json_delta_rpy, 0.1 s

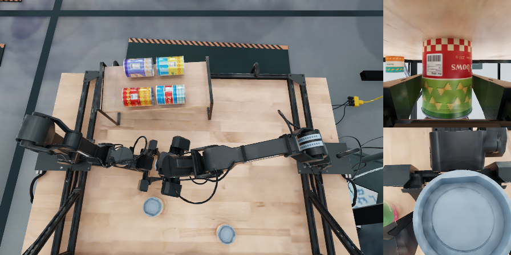R -50 105 132, 12 63 -77, 98 -17 1, 61. L -49 107 47, -13 -91 -38, 99 -14 0, 63. Camera -173 21 899, 33 -1 -95, 1 -100 1

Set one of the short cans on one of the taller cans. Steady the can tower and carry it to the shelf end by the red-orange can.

{"right": {"position": {"x": 0.7, "y": -0.1, "z": -4.5}, "grip": 0.55}, "left": {"grip": 0.49}}
